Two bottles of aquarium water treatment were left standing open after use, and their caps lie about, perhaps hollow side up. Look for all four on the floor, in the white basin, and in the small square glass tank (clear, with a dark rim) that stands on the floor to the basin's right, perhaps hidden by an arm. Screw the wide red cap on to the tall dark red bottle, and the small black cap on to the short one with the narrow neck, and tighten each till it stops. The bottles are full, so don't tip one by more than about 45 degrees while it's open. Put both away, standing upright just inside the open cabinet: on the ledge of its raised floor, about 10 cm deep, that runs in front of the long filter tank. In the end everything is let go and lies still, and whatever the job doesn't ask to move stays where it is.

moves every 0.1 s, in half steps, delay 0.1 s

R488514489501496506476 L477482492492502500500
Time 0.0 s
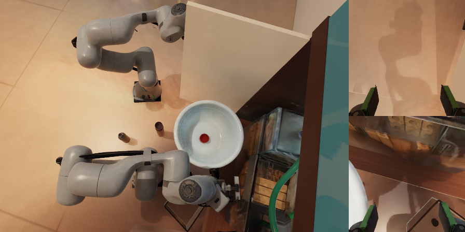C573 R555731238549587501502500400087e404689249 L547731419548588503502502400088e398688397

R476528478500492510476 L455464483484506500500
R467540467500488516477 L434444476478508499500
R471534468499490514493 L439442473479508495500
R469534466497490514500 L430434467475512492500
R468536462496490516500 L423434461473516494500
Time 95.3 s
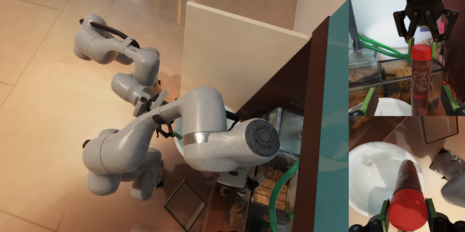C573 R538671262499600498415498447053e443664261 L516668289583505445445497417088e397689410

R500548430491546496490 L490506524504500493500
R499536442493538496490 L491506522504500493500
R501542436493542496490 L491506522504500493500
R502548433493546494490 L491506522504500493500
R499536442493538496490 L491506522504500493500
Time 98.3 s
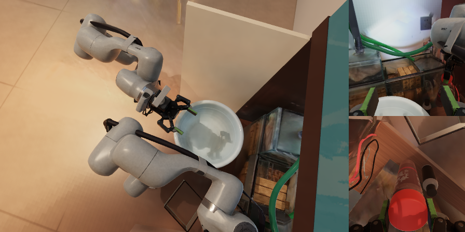C573 R558733205509599495463508592053e450665274 L518671294582504443443500418088e396691413

R522550478509538506490 L507498506
R519540482507530506490 L507498506
R518530486505524505490 L507498506
R517524490505520505490 L507498506
R514518491503518505490 L507496506
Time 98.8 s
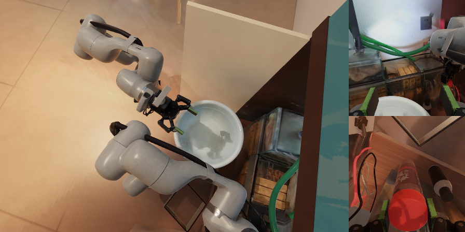C573 R559744201505600497484503599053e457663270 L518672294582504443443500418088e396691412

R514514491503514505490 L505496505
R514512491501512504490 L503498503
R513510491501512504490
R513510491501510504490
R513508491501510504490
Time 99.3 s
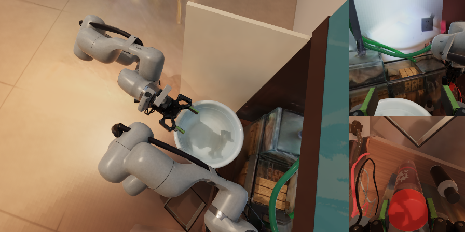C573 R560748200503600499492501600053e460663268 L519671295582503443443501418088e395691411

R512504493501506502490 L497502497
R512500495 L499502498
R512496495
R511494496
R511492496
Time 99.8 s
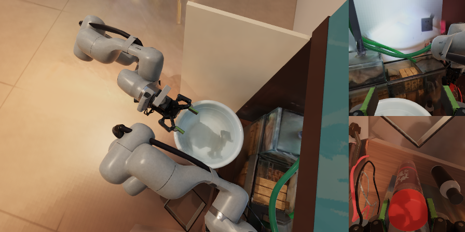C573 R560750199502600499495501600053e461662267 L519671295582502443443502418088e395691411

R511492496
R511492496
R511492496
R509494496
R505496497
hold
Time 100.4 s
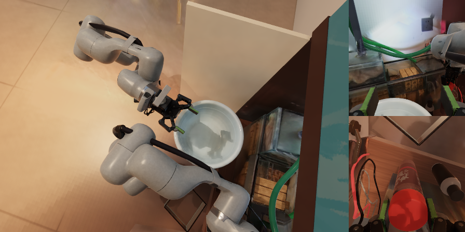C573 R561749199502600499495501600053e462662267 L519671295582502443443502418088e395691411

R496500499
R494500501
R493498502
R494498501
R494498501
